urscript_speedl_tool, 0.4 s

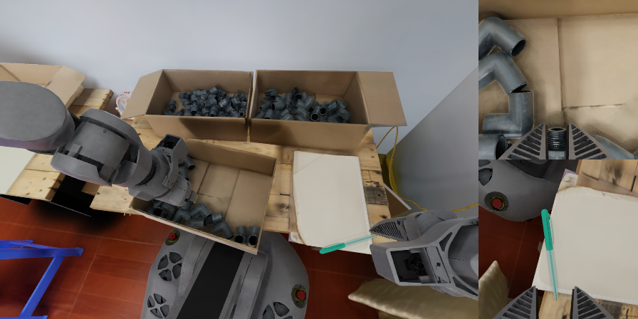R 244 460 58, 1 98 21, -10 -20 97, 34. L -183 543 191, 5 99 13, 94 0 -33, 19. Base. Camera 571, -7 87 49, 100 8 0

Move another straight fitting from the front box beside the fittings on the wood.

speedl(in_tool([0.000, 0.000, 0.000, 0.00, 0.00, 0.00]), a=5) # right
rq_move(181) # right
speedl(in_tool([0.025, -0.007, -0.141, -0.01, 0.07, 0.02]), a=5) # left
rq_move(226) # left
set_base([0.000, 0.000, 0.000])
